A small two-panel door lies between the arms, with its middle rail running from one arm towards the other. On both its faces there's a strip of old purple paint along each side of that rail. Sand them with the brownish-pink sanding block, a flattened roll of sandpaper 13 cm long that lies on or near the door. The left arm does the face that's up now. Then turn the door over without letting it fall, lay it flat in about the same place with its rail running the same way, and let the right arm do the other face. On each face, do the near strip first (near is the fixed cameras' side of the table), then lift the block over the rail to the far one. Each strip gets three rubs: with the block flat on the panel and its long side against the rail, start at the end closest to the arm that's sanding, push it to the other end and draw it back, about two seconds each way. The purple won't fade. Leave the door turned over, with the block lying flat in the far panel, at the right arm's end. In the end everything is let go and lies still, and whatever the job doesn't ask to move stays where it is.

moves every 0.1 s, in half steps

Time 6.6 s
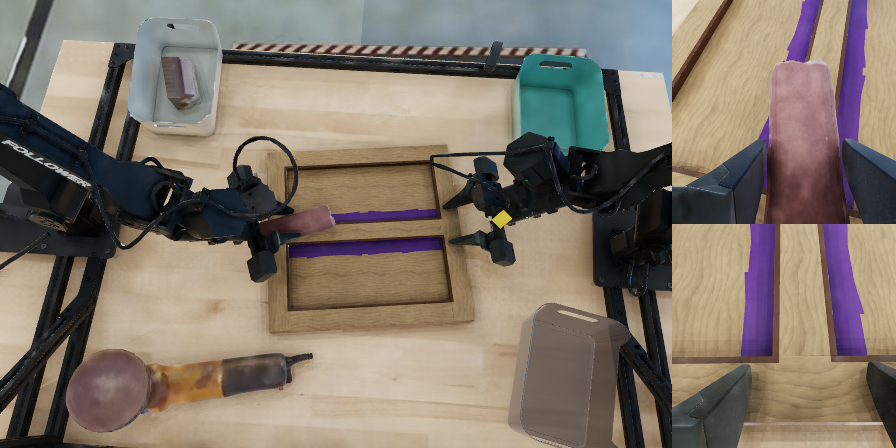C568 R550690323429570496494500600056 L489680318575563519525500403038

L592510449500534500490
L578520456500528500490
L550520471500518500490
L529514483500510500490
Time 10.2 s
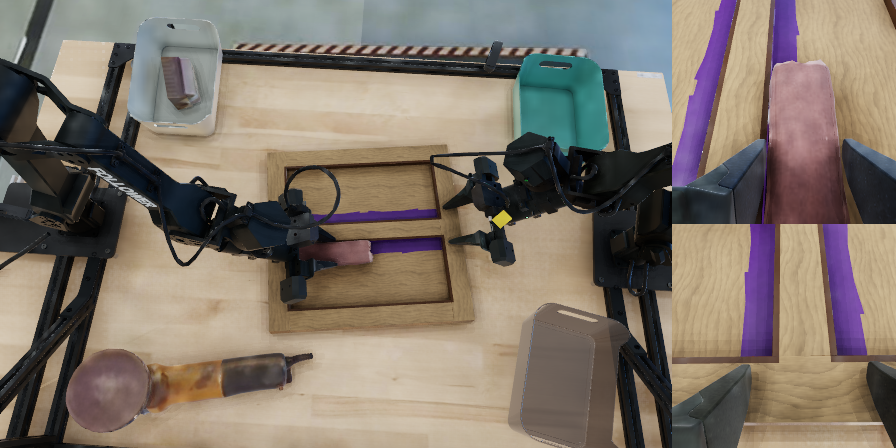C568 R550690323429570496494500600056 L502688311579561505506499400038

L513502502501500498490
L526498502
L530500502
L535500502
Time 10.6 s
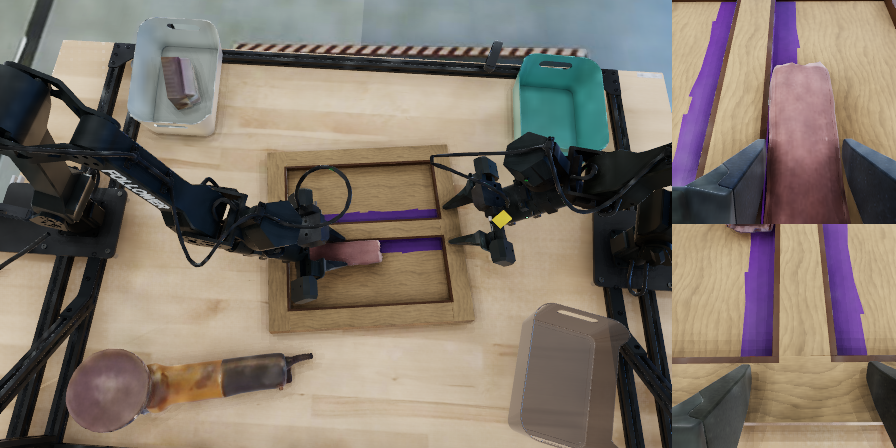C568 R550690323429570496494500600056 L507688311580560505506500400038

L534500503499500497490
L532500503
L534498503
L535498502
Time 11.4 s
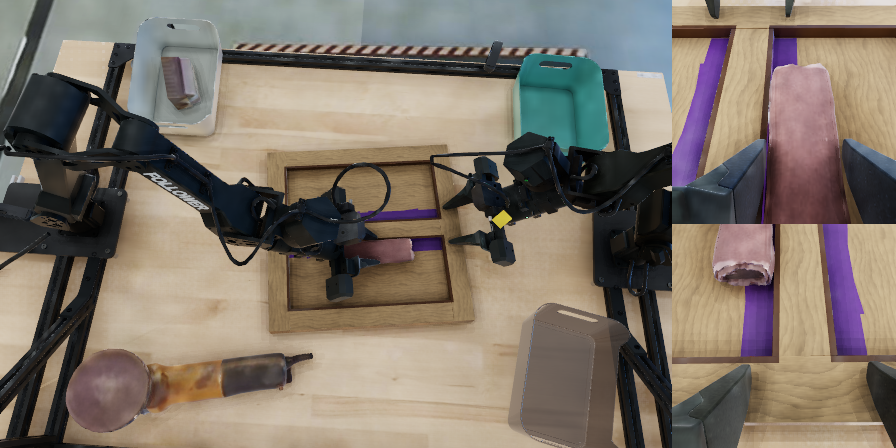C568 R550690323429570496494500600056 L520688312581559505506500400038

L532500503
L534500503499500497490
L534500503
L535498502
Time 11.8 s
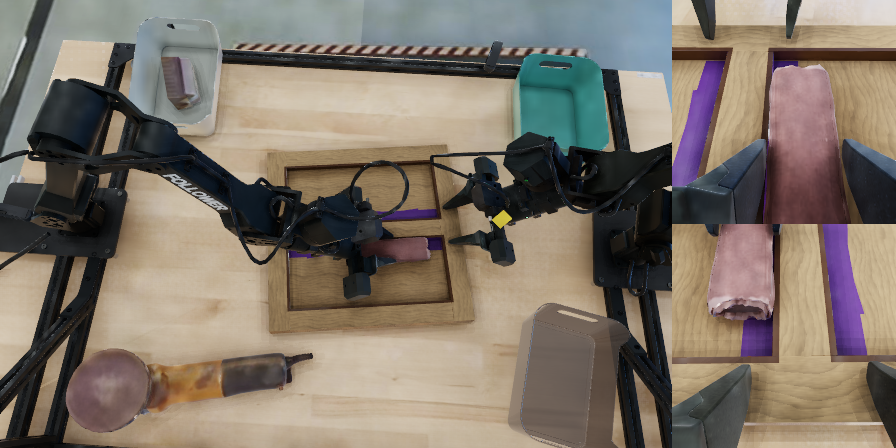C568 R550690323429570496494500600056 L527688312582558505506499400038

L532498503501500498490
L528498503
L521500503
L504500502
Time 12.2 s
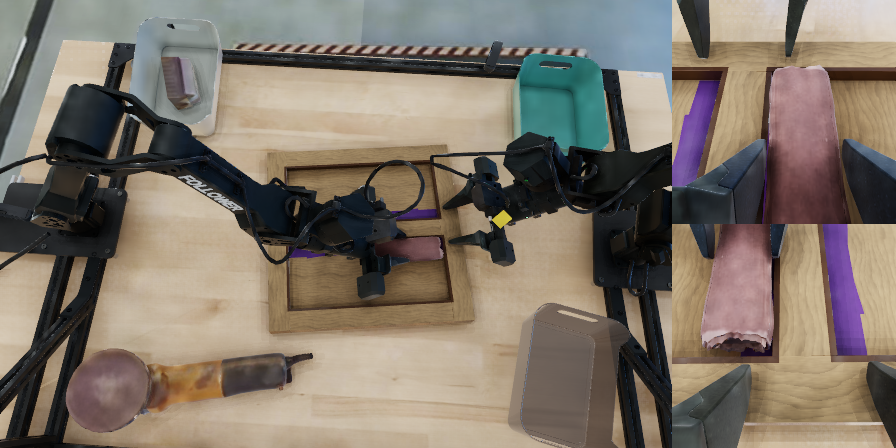C568 R550690323429570496494500600056 L532688312582557505506499400038

L489500499
L476502499
L470502498
L467502499
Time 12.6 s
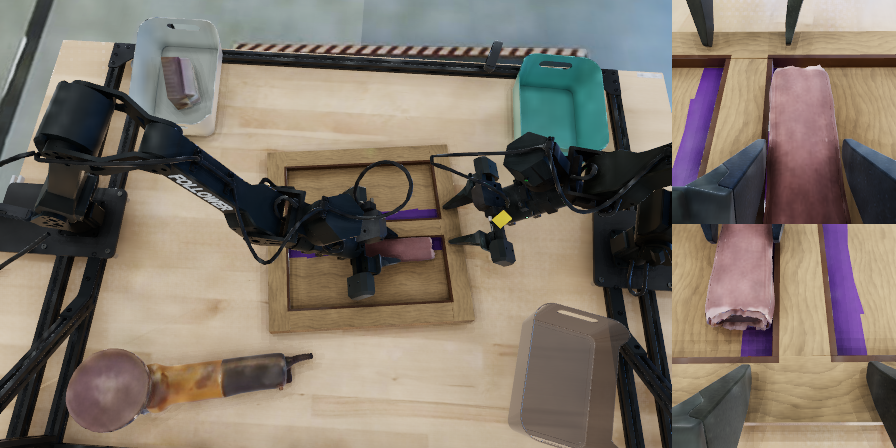C568 R550690323429570496494500600056 L527688312582557505506500400038

L465502498
L466502497
L465504498
L465502498501500498490
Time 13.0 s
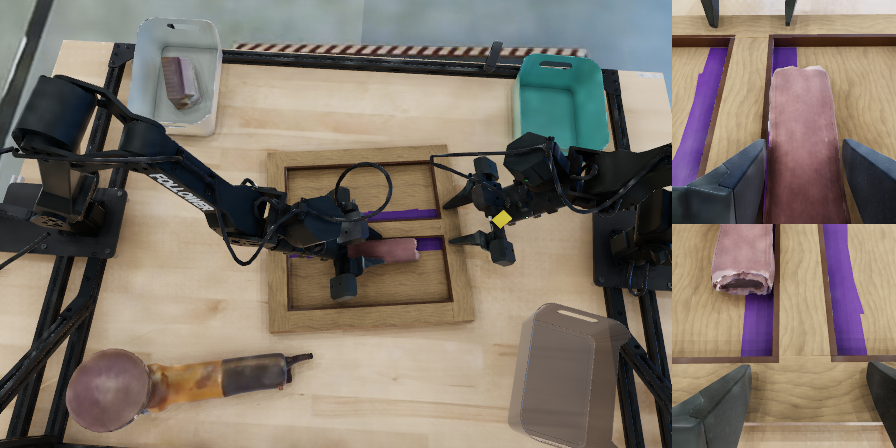C568 R550690323429570496494500600056 L521688312582557505506500400038

L465502498
L466502497
L465502498
L465504498
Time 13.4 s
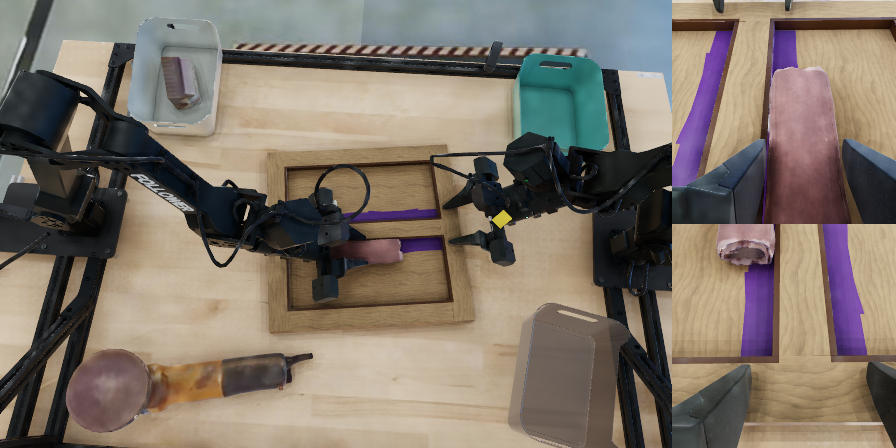C568 R550690323429570496494500600056 L514688311583556505506500400038

L467502499
L465504498
L465502498
L465502498
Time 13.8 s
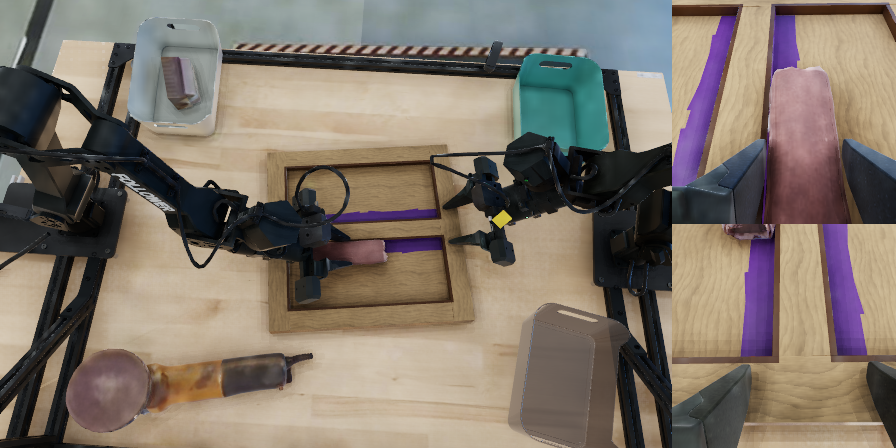C568 R550690323429570496494500600056 L507688311583556505506500400038

L465502498498500499490
L471500499
L478500500501498498490
L489500499
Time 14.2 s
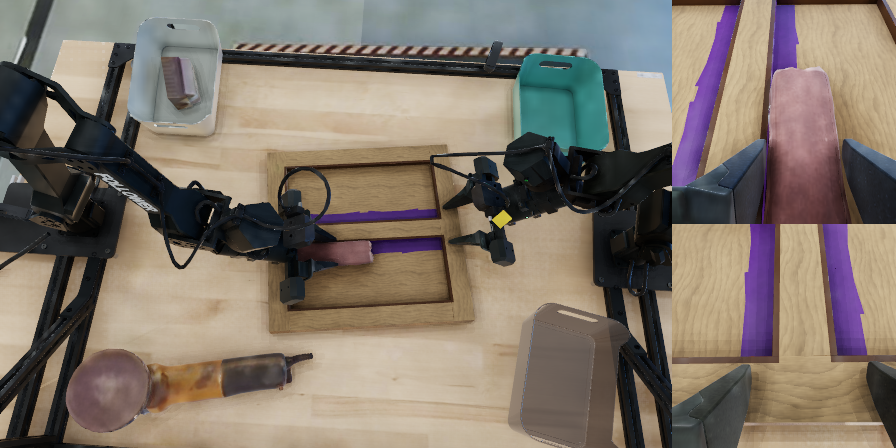C568 R550690323429570496494500600056 L502688311583555505506500400038

L495500502
hold
hold
hold
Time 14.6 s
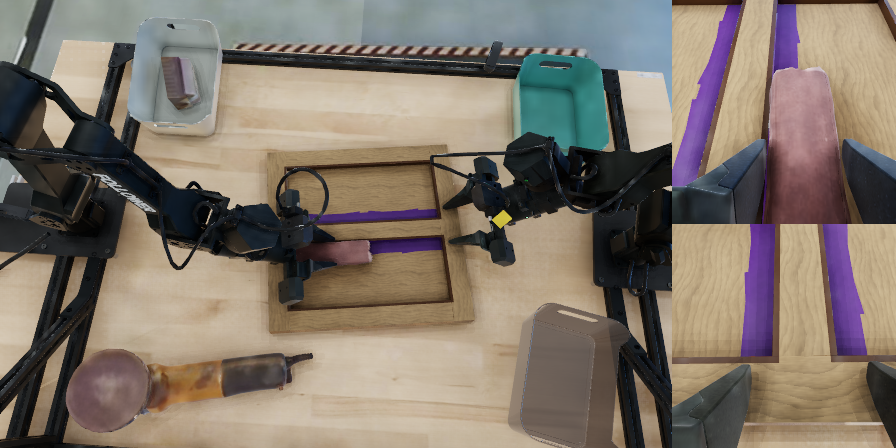C568 R550690323429570496494500600056 L502688311583555506507500400038

hold
L507500499
L515502501499500497490
L527500500
L530500502
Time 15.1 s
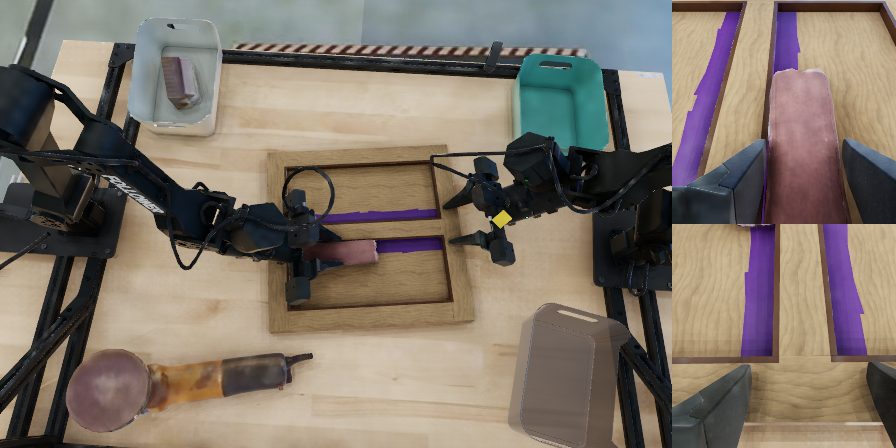C568 R550690323429570496494500600056 L506688311584554505507499400038

L535498502
L533500501
L534498503
L533500501501500498490
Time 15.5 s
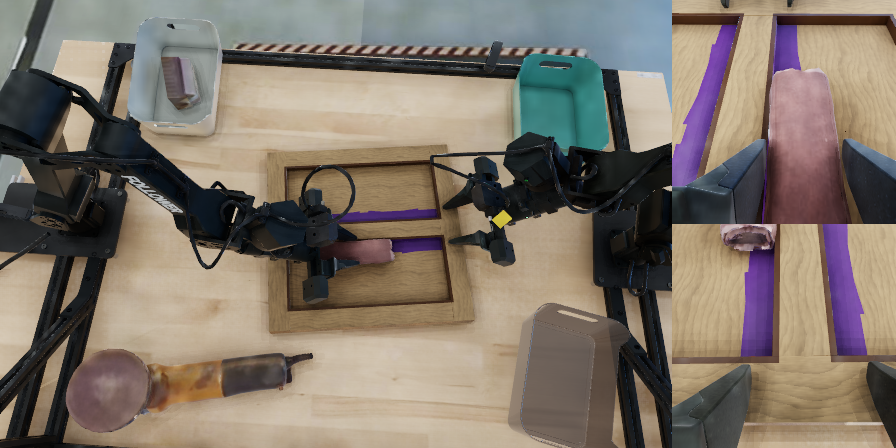C568 R550690323429570496494500600056 L512688311584554505507499400038

L536498500
L535500502
L535500502501500498490
L533498501
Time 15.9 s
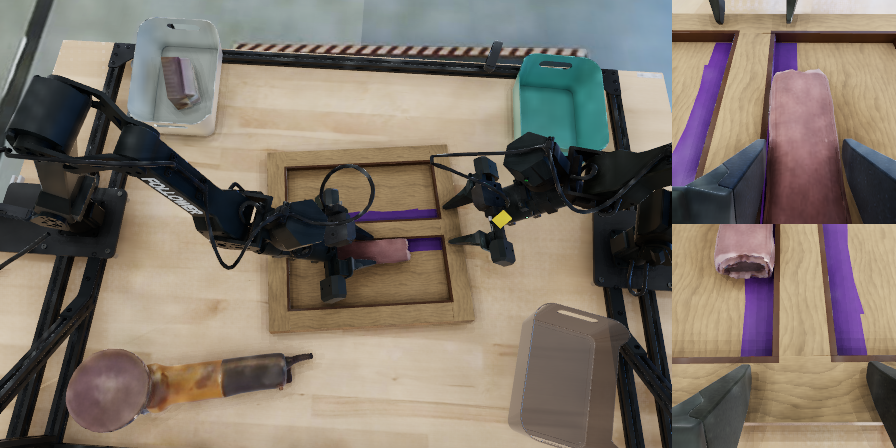C568 R550690323429570496494500600056 L519688311585553506507499400038

L535498502
L534500503499500497490
L534498503
L532498503
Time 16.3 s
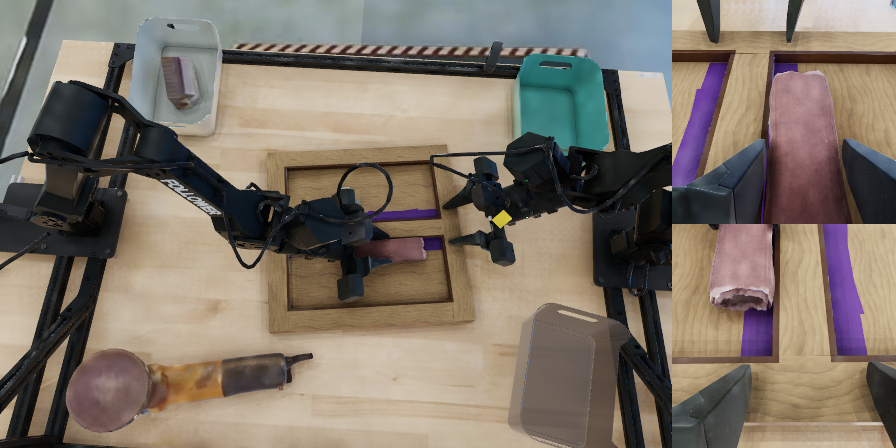C568 R550690323429570496494500600056 L526688312585552506507499400038

L535498502
L533500501501500498490
L528498503
L521500502
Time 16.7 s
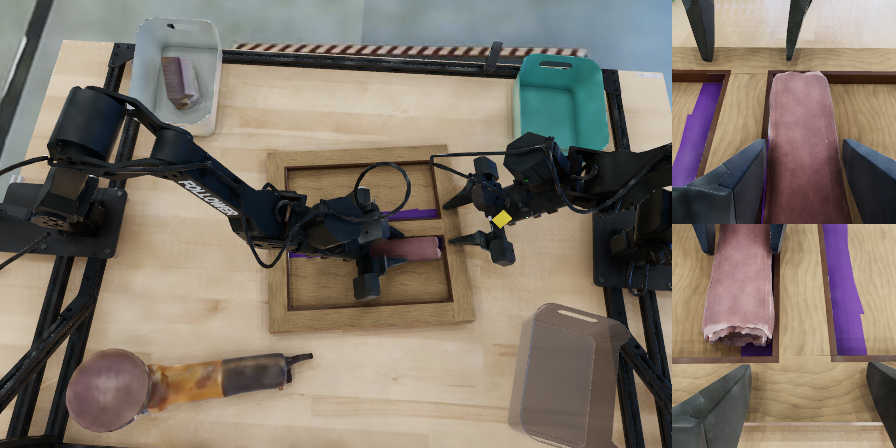C568 R550690323429570496494500600056 L531688312586551506507499400038

L504500500
L489502499
L476502499
L468504497
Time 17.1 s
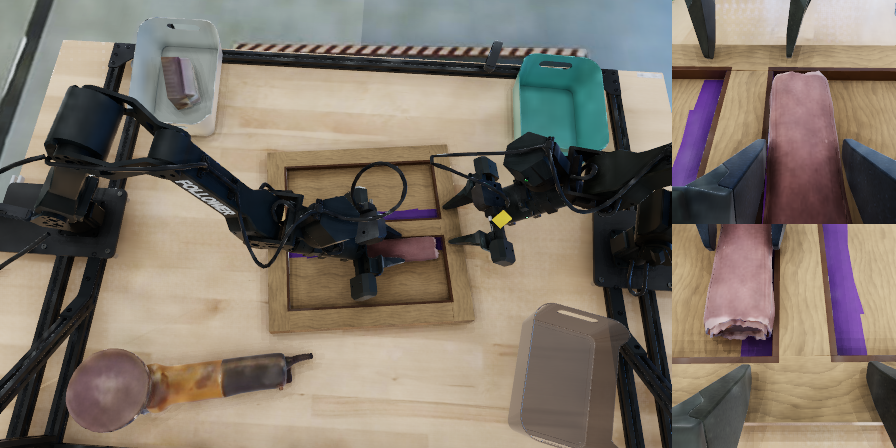C568 R550690323429570496494500600056 L529688312586551505507499400038

L467502499
L467502499
L467502499
L466504497
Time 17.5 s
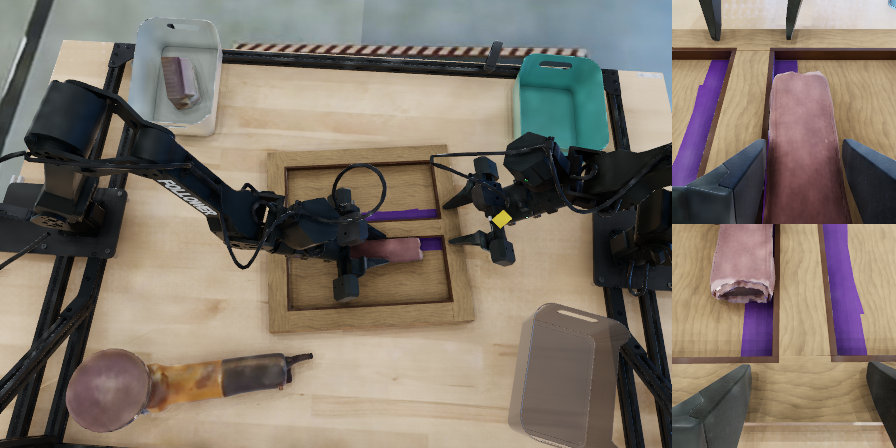C568 R550690323429570496494500600056 L522688312586551505507500400038

L468502497
L467502499501500498490
L465502498
L466502497
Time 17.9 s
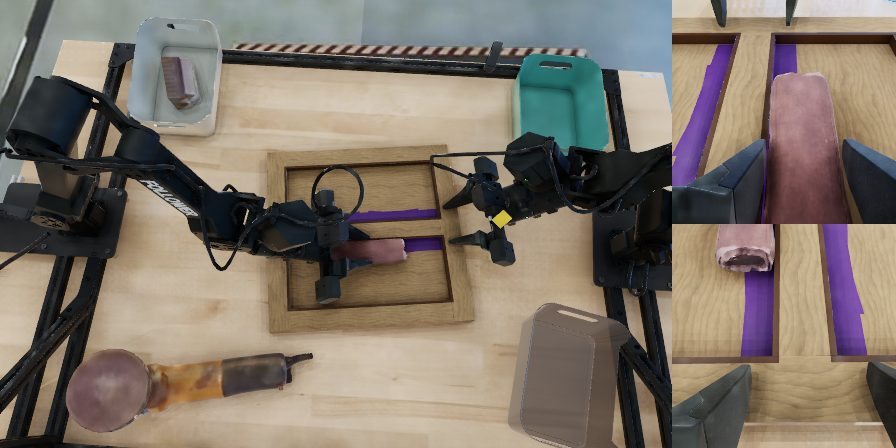C568 R550690323429570496494500600056 L516688311586550505506500400038

L466504497
L465504498
L465502498
L466502497
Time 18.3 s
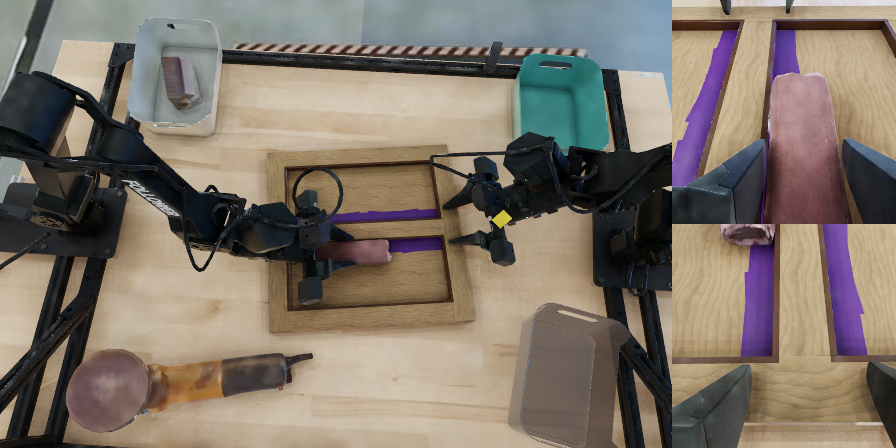C568 R550690323429570496494500600056 L509688311587550505506500400038

L467500499
L467502499
L471502499499500497490
L478502500
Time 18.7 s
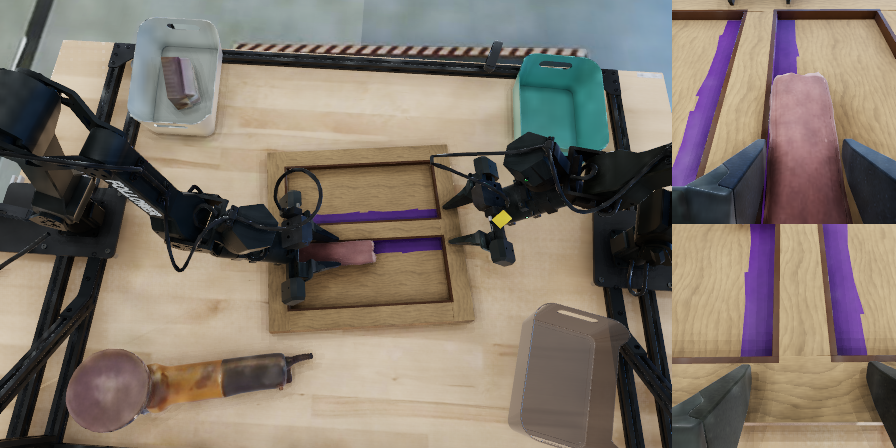C568 R550690323429570496494500600056 L503688311587549505506499400038

L488500501
L496502500
hold
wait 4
L506498501
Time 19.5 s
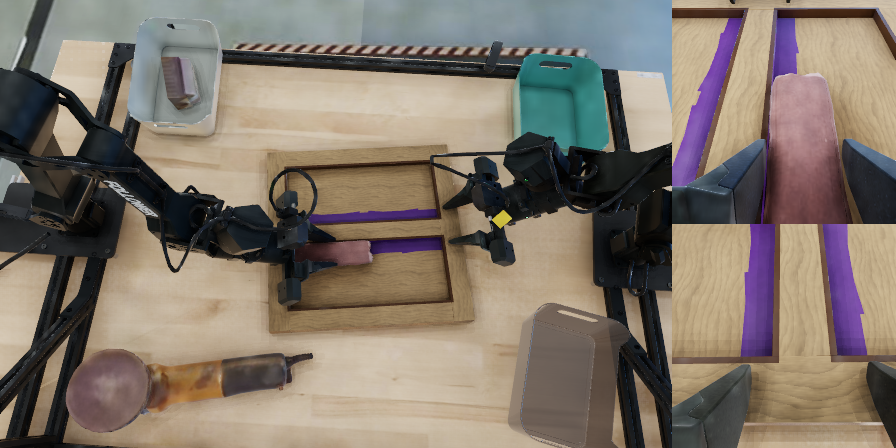C568 R550690323429570496494500600056 L502688311587549505506499400038

L516498499
L527498500
L534498503501500498490
L534498503
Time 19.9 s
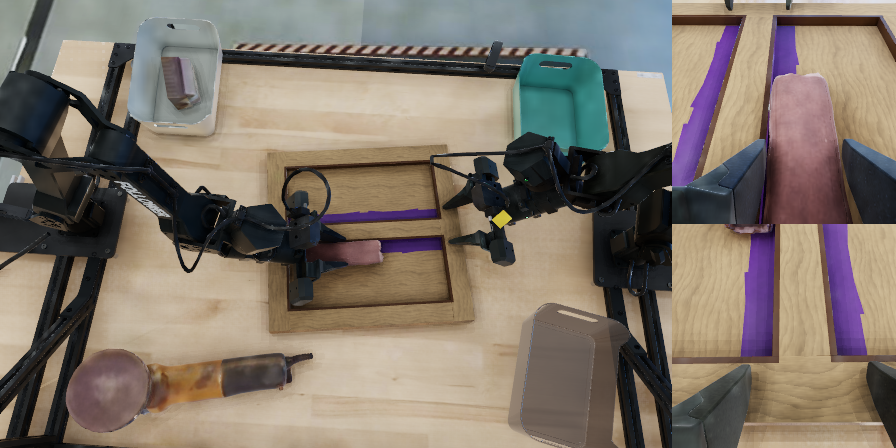C568 R550690323429570496494500600056 L508688311587549505507499400038

L534498503502500496490
L534500503
L534498503
L534498503
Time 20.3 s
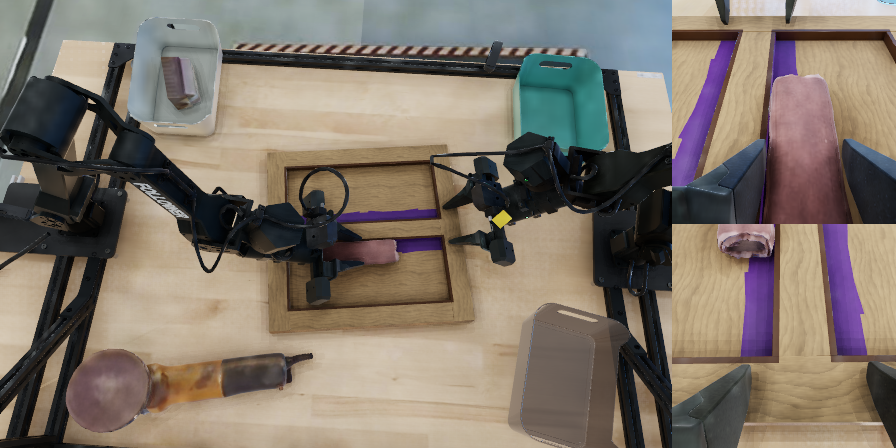C568 R550690323429570496494500600056 L514688311588548506507500400038

L535500502499500497490
L535496502
L533498505
L534498503
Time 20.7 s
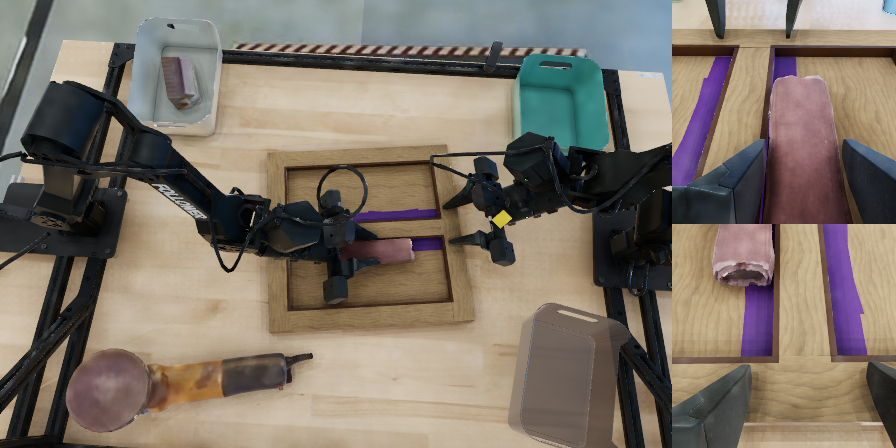C568 R550690323429570496494500600056 L521688312588547506507499400038

L534500503
L534498503
L534500503501500498490
L534498503
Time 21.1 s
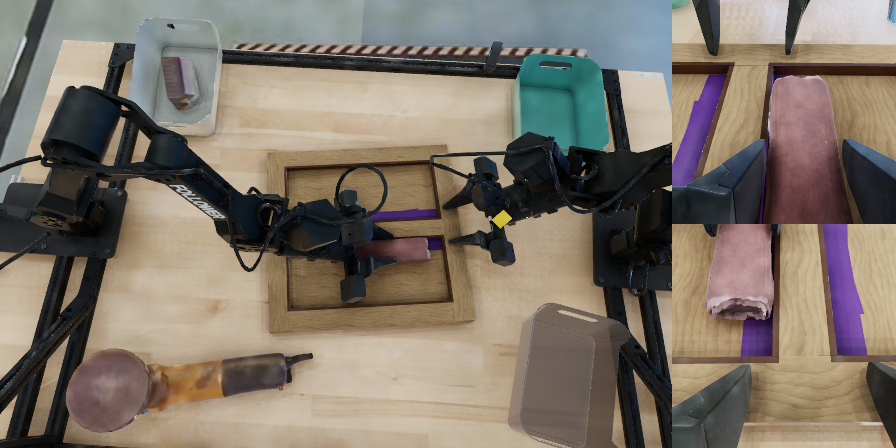C568 R550690323429570496494500600056 L527688312589546506507499400038

L534498503
L528498503501500498490
L523498503
L505500503
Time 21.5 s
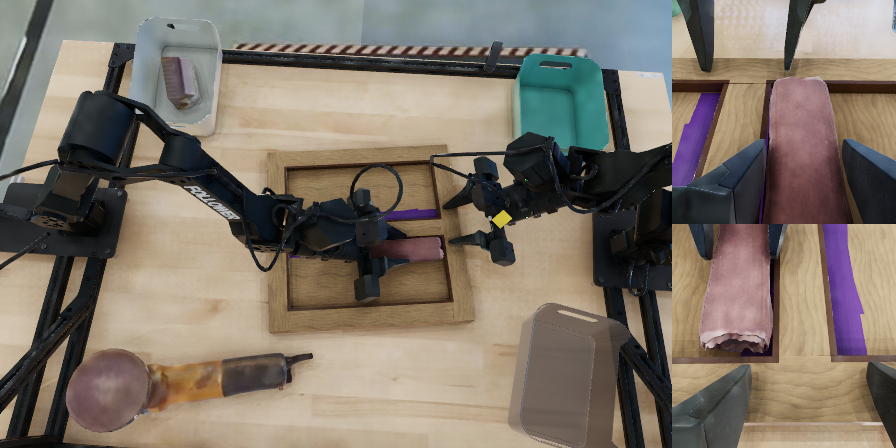C568 R550690323429570496494500600056 L532688312589545506507499400038

L491500500
L475502501
L469502500
L466502501
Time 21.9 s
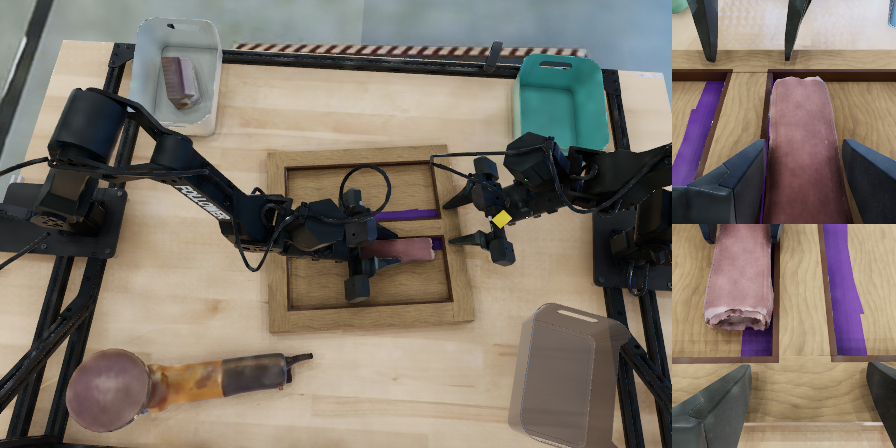C568 R550690323429570496494500600056 L528688312589545505506500400038

L467500499
L467504499
L467502499
L465502498499500497490
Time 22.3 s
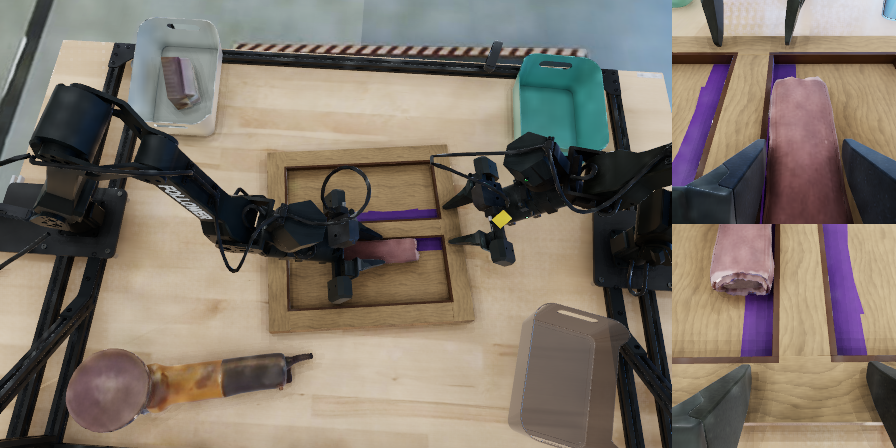C568 R550690323429570496494500600056 L521688312589545505506500400038

L467504499
L466502501
L467502499
L466504501
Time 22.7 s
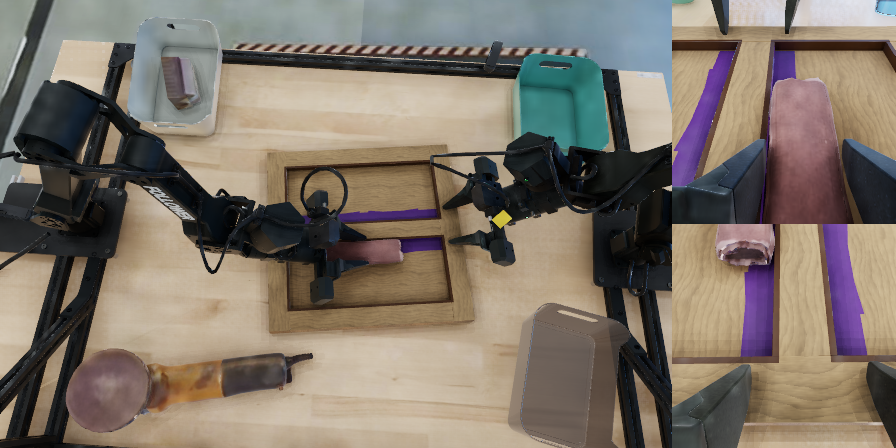C568 R550690323429570496494500600056 L514688311590544505506499400038

L467502499
L464502500
L467500499
L467502499
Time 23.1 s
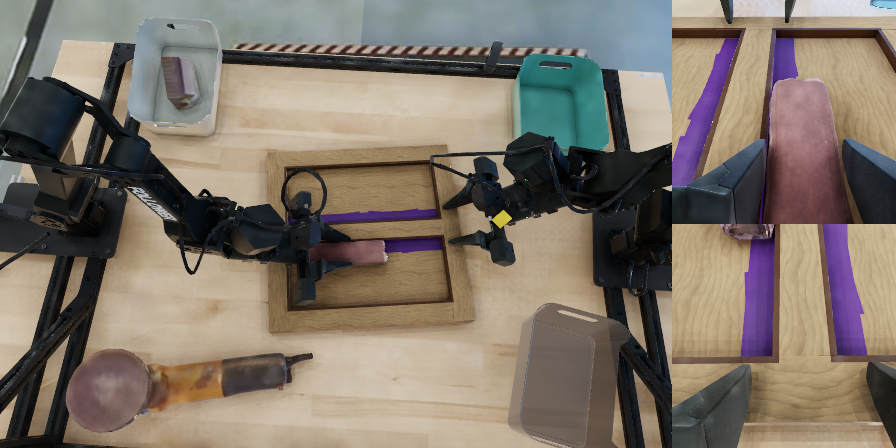C568 R550690323429570496494500600056 L508688311590543505506499400038

L467502499
L471502499
L478502500
L488502501
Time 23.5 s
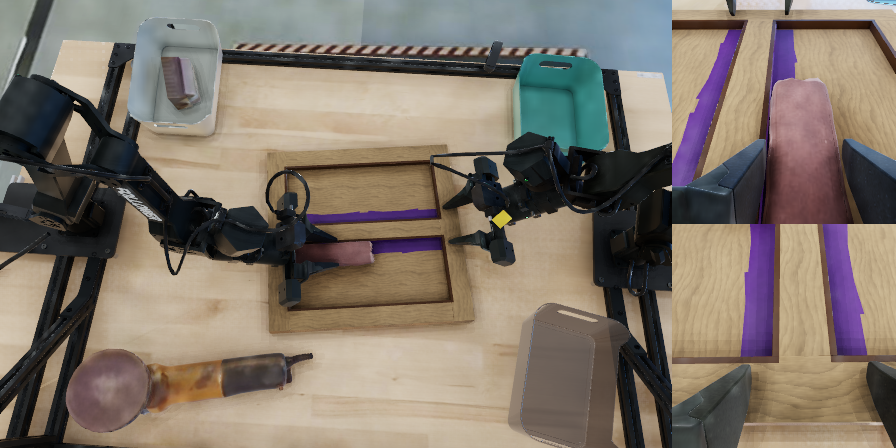C568 R550690323429570496494500600056 L503688310590543505506499400038

L495502502
L499500502
L499500502
L499488502
L500474500
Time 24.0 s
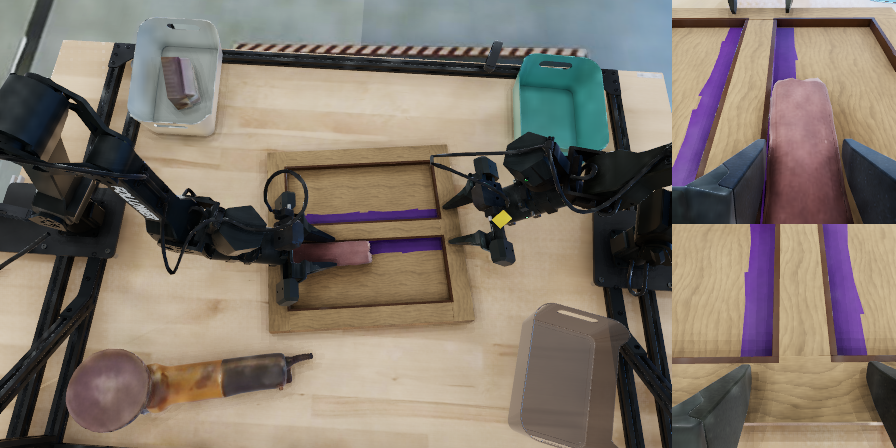C568 R550690323429570496494500600056 L502687311589544505506500400038

L502464510
L502460523
L501472552
L503484571
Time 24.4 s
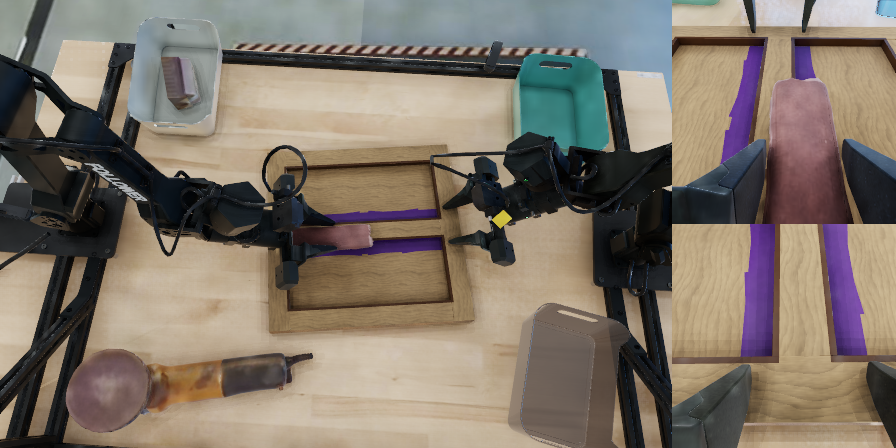C568 R550690323429570496494500600056 L502682318589545506507499400038

L501498574
L504500569
L501514547
L501526530
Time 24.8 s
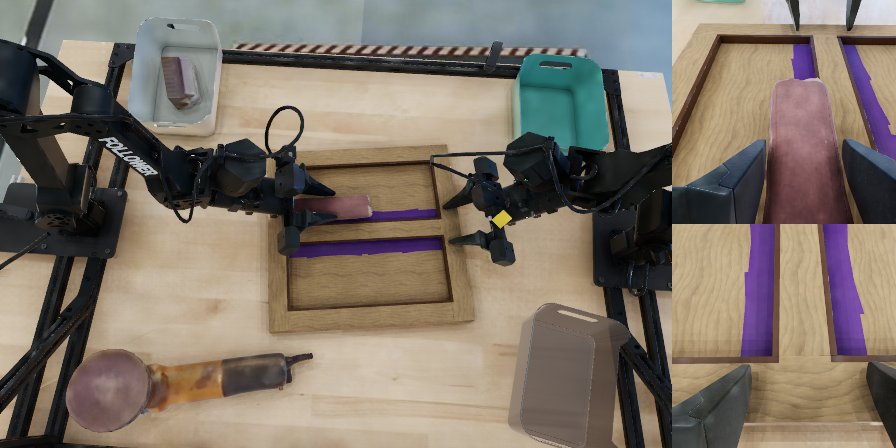C568 R550690323429570496494500600056 L502684329589545505507498400038

L501526512
L503520504
L503510499
hold
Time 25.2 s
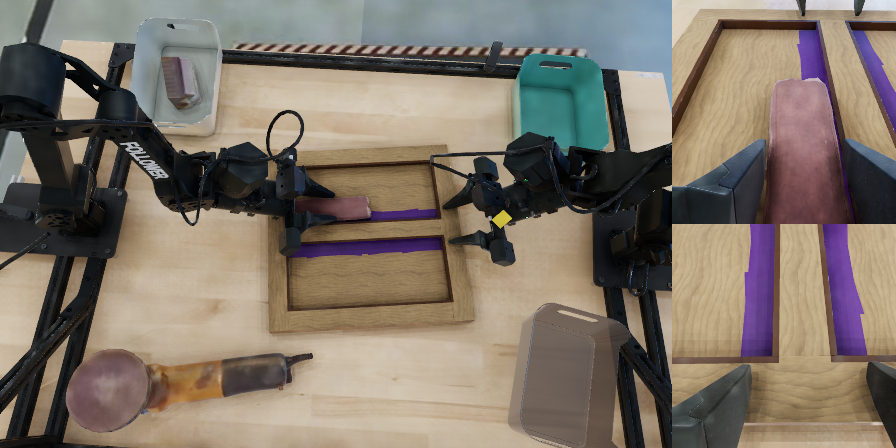C568 R550690323429570496494500600056 L502688330589545505507498400038

hold
L504496502
hold
hold
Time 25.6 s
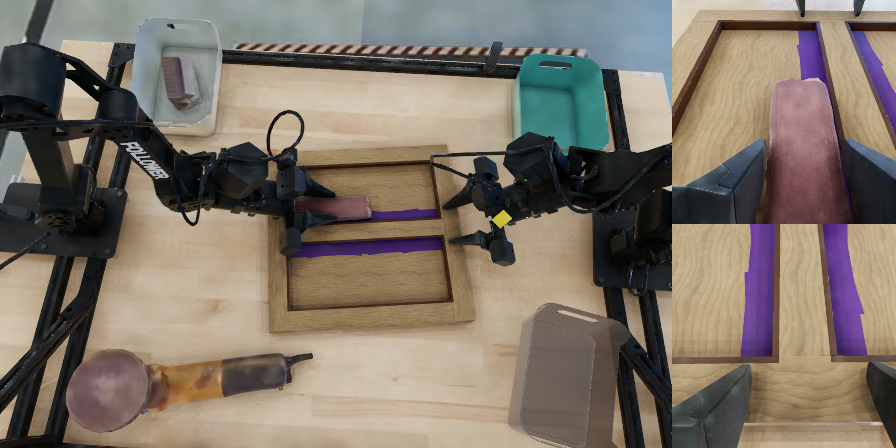C568 R550690323429570496494500600056 L502687330590544505507499400038

hold
L500500500
L498504499
L500506500
L500508500
L500508500
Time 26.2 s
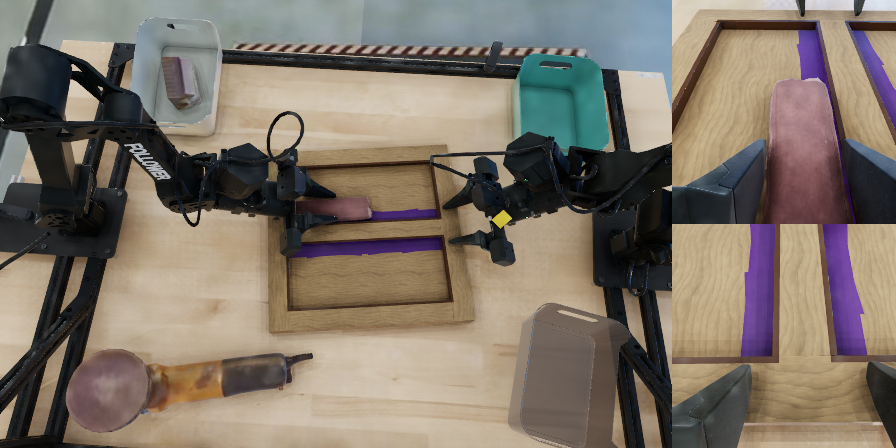C568 R550690323429570496494500600056 L503688330590544505507499400038

L500510500
L500510500
L500500500
L500500500
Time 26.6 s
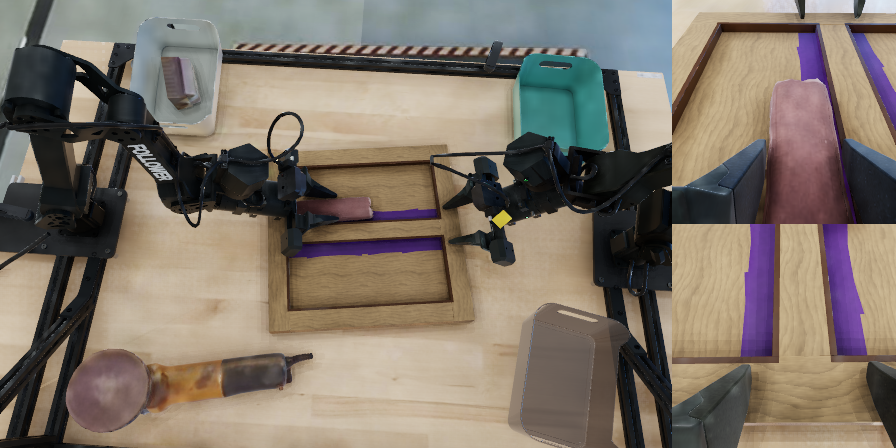C568 R550690323429570496494500600056 L503688331590543505507499400038

hold
L499504502
L497504501
L498504499
L492504498
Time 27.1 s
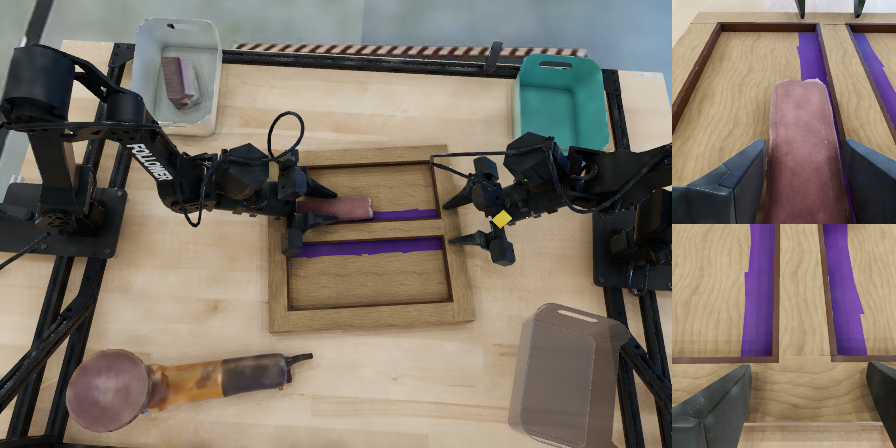C568 R550690323429570496494500600056 L503688331590543505507499400038

L486498497502500505490
L487500500501500507490
hold
L509500500501500503490
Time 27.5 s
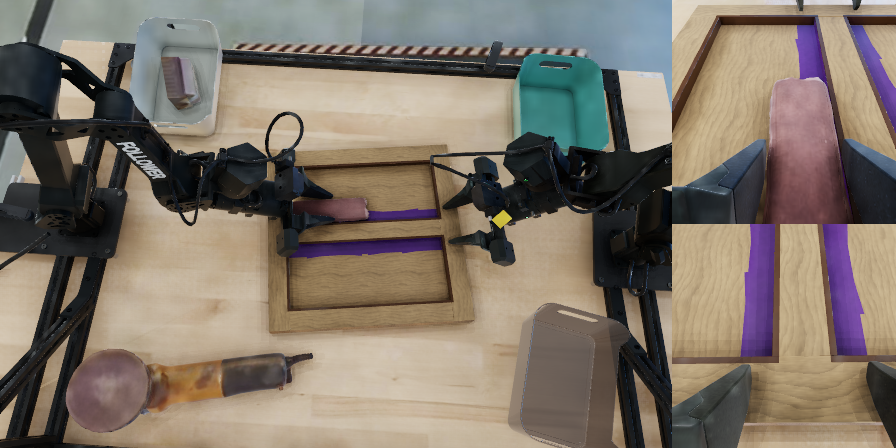C568 R550690323429570496494500600056 L502688330589546505506499400038

L515500501
L524500501
L529500501
L534498503
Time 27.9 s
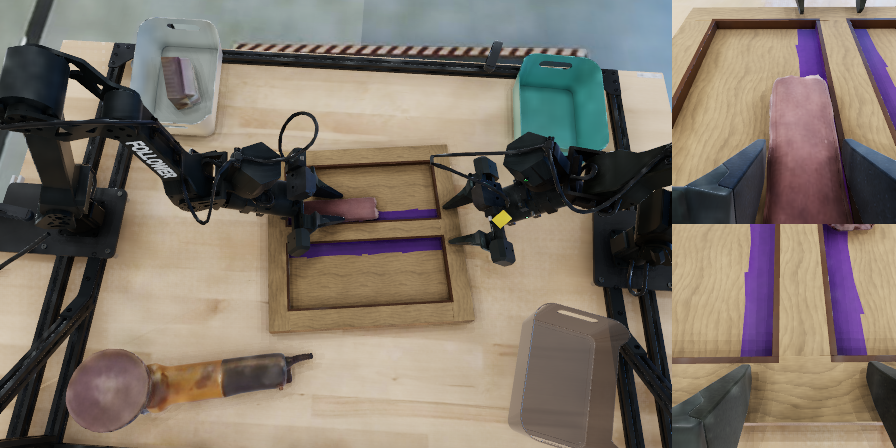C568 R550690323429570496494500600056 L506688330588547505506500400038

L534500503499500502490
L532500503
L532498503
L535498502
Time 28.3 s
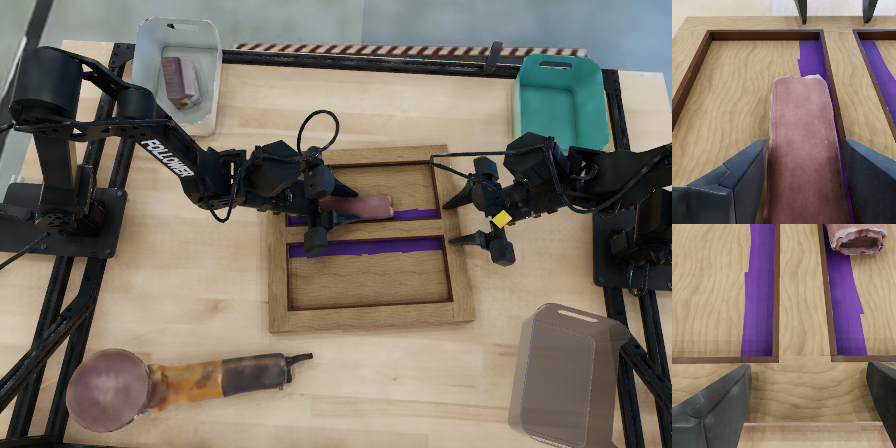C568 R550690323429570496494500600056 L513688331588548505506500400038

L536496500499500502490
L533498501
L532498503
L534498503
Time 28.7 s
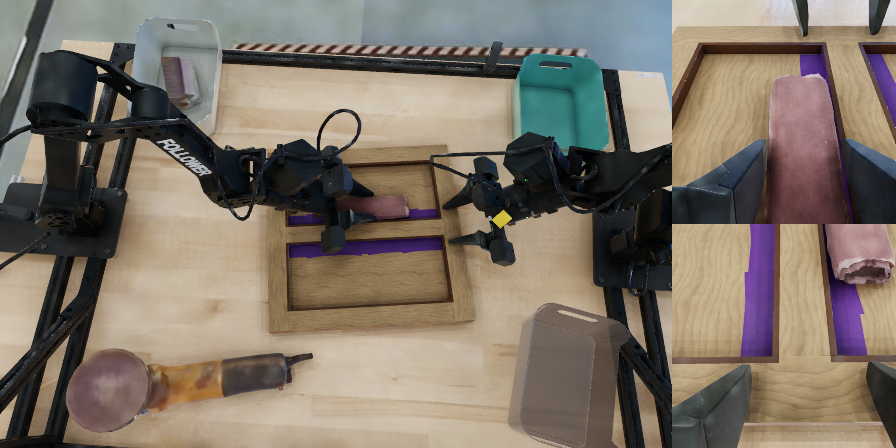C568 R550690323429570496494500600056 L520688331587549505506500400038

L534498503
R503504499 L535498502499500502490
L535496502
L533498501
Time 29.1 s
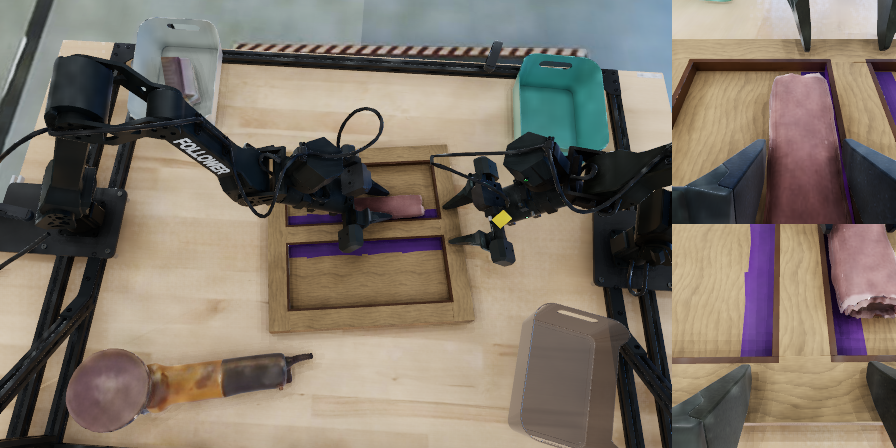C568 R550690323429570496494500600056 L526688332587550505506499400038

L532500503
L529498501502500501490
L521498502
L504500502
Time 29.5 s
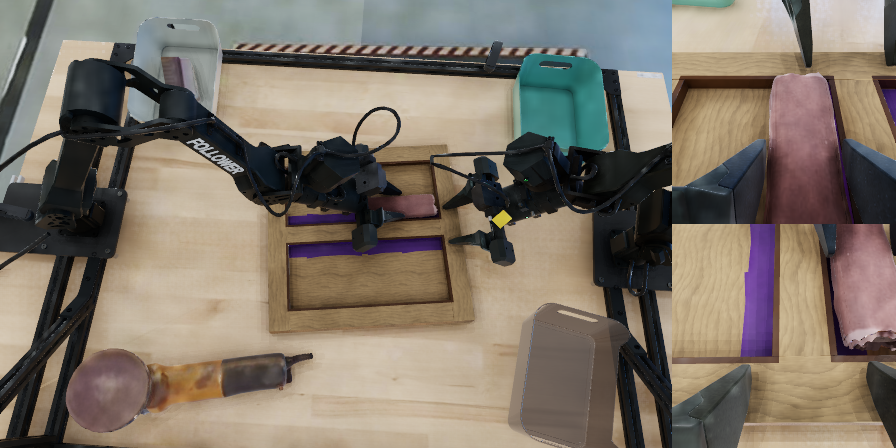C568 R550690323429570496494500600056 L531688332586550505506500400038

L489498499
L475502497
L470500498
L467502499
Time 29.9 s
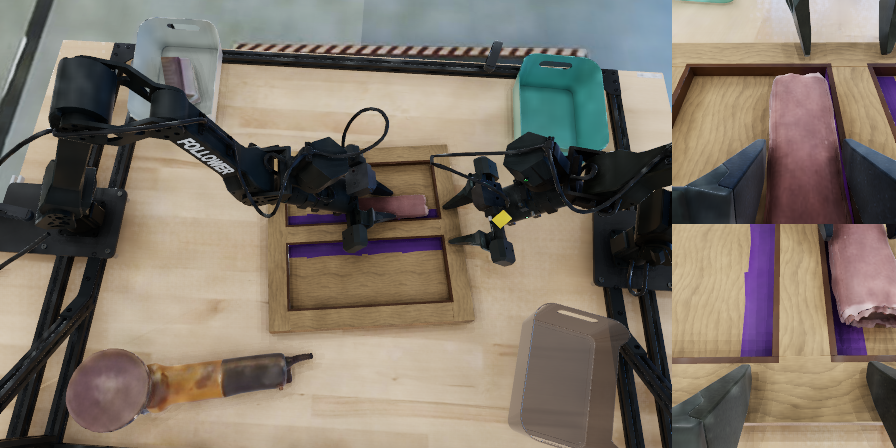C568 R550690323429570496494500600056 L526688332586550505506500400038

L467502499
L465504498499498502490
R503504499 L465504498
L467500499
